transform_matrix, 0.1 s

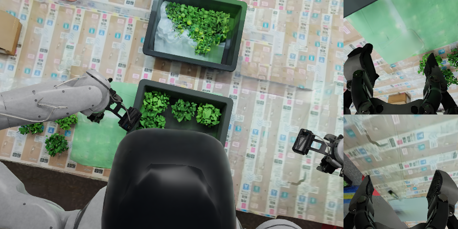R 247 -459 162, 0 0 -100, 94 -34 0, 90. L 315 222 134, 1 0 -100, -88 48 -1, 77. Camera 136 -7 1276, 16 2 -99, 11 -99 0
right matrix: 0.338 0.941 0.001 0.247 0.941 -0.338 -0.001 -0.459 -0.001 0.001 -1.000 0.162; gripper: 0.090
left matrix: -0.478 -0.878 0.008 0.315 -0.878 0.478 -0.002 0.222 -0.002 -0.008 -1.000 0.134; gripper: 0.077

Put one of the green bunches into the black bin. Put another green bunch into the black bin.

left matrix: -0.546 -0.838 0.007 0.303 -0.838 0.546 -0.001 0.284 -0.003 -0.007 -1.000 0.119; gripper: 0.078
